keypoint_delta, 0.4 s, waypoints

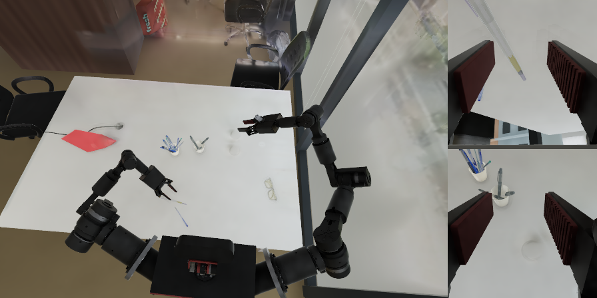R 119 1005 692, -64 67 38, 52 1 86, 47. L -275 1326 429, 48 83 -27, 56 -5 83, 48. Camera 1367, 2 88 48, 100 -2 0

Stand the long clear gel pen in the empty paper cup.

R501498502498500496503501503 L428521478524479536562472509
